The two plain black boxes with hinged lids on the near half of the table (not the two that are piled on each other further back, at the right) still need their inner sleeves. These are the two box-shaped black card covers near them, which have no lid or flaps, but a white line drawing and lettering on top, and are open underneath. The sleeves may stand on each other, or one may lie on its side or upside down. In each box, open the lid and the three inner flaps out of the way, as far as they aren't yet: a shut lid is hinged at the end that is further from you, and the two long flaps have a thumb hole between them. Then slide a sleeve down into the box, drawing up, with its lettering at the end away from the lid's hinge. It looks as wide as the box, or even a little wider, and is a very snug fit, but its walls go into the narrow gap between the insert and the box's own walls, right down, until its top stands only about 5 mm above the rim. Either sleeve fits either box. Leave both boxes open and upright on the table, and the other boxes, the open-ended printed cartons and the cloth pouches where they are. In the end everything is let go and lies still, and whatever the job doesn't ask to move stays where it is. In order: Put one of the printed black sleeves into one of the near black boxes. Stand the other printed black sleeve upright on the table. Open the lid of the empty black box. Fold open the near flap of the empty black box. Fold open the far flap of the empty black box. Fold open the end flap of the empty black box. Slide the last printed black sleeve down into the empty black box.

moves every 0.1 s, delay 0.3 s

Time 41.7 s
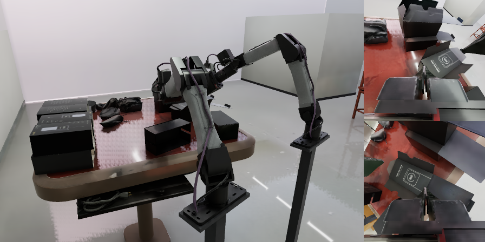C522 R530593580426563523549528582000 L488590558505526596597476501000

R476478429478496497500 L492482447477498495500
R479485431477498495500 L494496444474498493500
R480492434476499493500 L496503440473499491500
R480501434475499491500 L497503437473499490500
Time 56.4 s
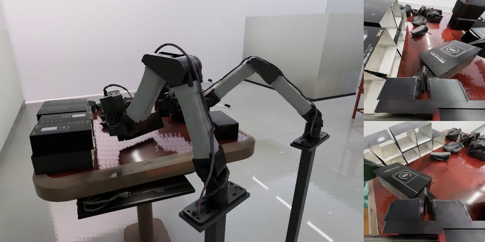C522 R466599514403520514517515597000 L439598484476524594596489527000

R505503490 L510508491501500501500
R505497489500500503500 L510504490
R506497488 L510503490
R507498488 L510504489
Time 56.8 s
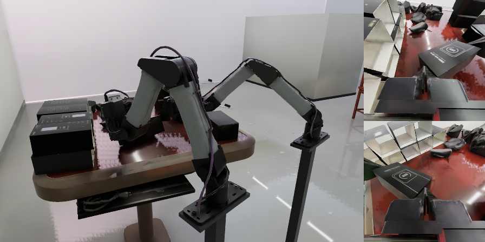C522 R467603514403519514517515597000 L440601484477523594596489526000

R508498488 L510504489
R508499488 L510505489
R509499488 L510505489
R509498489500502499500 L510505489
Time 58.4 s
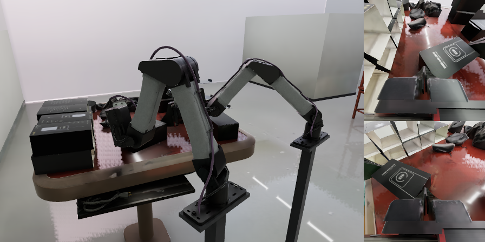C522 R471606509403520515518514597000 L444604479476523594596489527000

R498495500
R499496500
R499496500
R499496500
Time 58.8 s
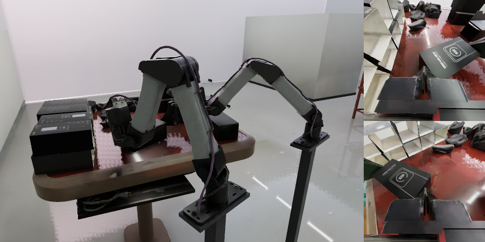C522 R471605509403519515518514597000 L444603479476522595596490527000

R499496500
R499496500
R499496500
R499496500
R499496500
R499497500
R499497500
R499498500
R499498500
R499498500
R499498500
R499498500
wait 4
R502502503 L498503499
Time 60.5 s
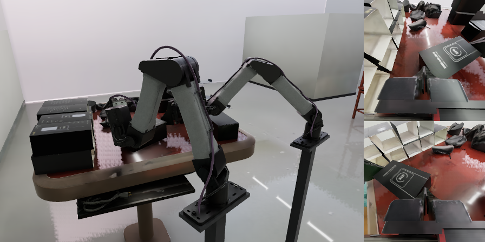C522 R471604509403518515518515597000 L444603479476522594596490527000

R505504506 L494505497501501500500
R508502509 L492505493500501499500
R512500513 L488504488499501498500
R514499516500499496500 L486493486
R516499520501501492500 L484481486
R524498529498505487500 L491469491497497498500
R532502538496510481500 L498460496496496498500
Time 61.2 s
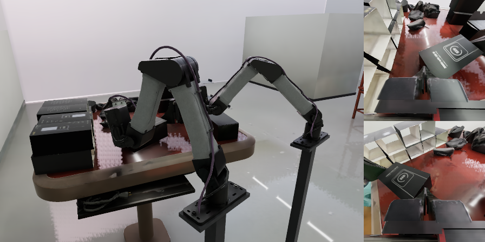C522 R473600508402515511514517598000 L445604478480523595596487524000

R545515548491514474500 L509462499493496494500
R554527556488518468500 L517471501491496490500
R561542558485520464500 L523481500488495487500
R565552558483521461500 L523487498486493486500
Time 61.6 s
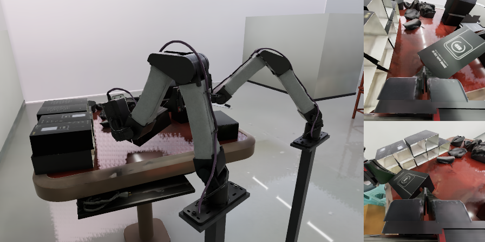C522 R477583507401513509511522597000 L451594478485525596596482520000

R566554558481521461500 L522490497483491486500
R567550558480522462500 L522490497481490487500
R571549560479524462500 L525493497479489489500
R574545560479526463500 L527495496477489491500
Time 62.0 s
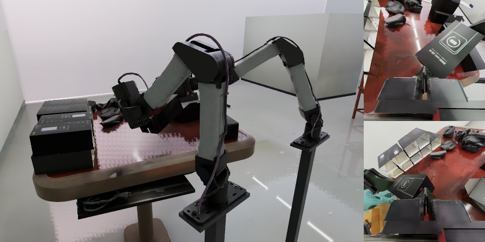C522 R488578516406530514525536590000 L468588482498535594594468514000

R577541561478528464500 L530498496474489493500
R580540560478529464500 L530499496472488495500
R583546558477530464500 L530504497470488497500
R585552556477530463500 L529510497469488499500
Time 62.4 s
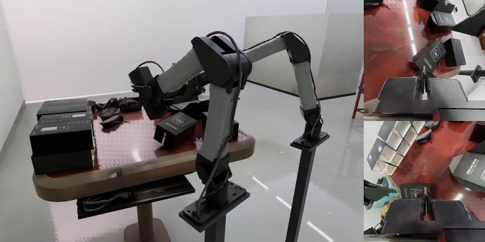C522 R503582526417553518546547575000 L488585486510550586589458514000

R584557554477531464500 L528511498469488503500
R582557554478531466500 L527512500470488507500
R567551541484524471500 L526516502470489511500
R553547528490516475500 L524517503472489514500
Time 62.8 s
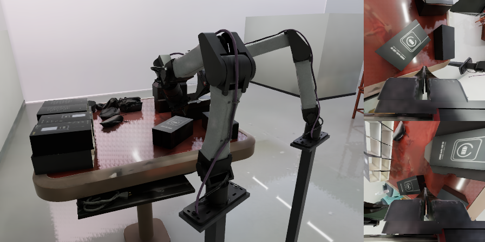C522 R518586539433572520570551550000 L510585489519568571587455519000

R542543517494509477500 L522518505474489518500
R536541514496506478500 L521518507476490521500
R536540515497506479500 L520520509480491523500
R535539516497506479500 L519523511482492525500
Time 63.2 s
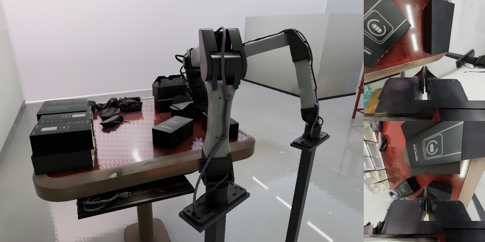C522 R526589546442578521580551533000 L532589491521584551590463524000

R533538513498505480500 L519527514486493525500
R530532511498504483500 L520529518489494525500
R525521506499503486500 L500521515493493522500
R518511501500501490500 L480512512497491518500
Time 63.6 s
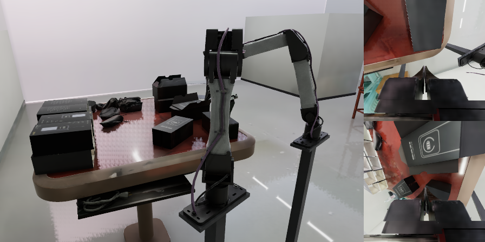C522 R529593548447583520583546530000 L553595493513593534595478524000

R512506498500500494500 L464503510500490516500
R507503498500499496500 L459499512501490514500
R503502498 L462499513501492513500
R501501498 L463499513501492513500
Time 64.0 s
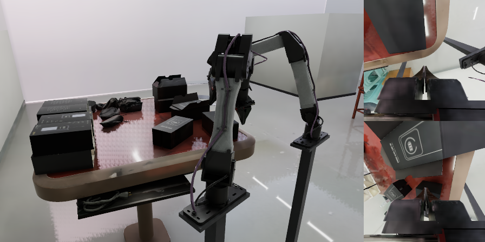C522 R534598550457588521589537527000 L563601494507596527596486523000

L467501512501493512500
R498499499 L475505506500496511500
R498499499 L484505502500498509500
R498499499 L490502502501499506500
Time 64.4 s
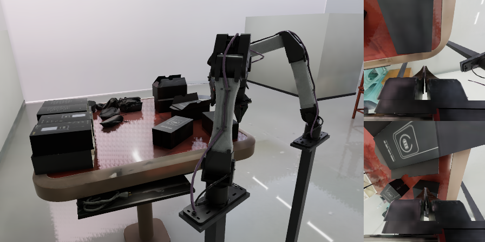C522 R536599549459589521589535528000 L557600496501596529595490528000

R498499499 L494500502501500504500
R498499499 L497499502
hold
hold
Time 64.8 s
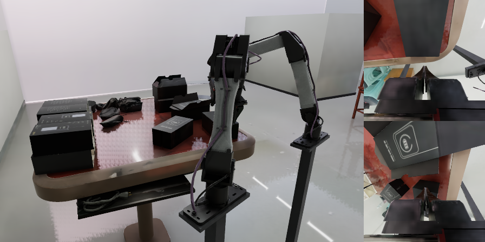C522 R536599549459589521589535528000 L553601497494596528595497531000

hold
hold
R498510501 L501506501501500499500
R497519501499500502500 L502513502501500498500
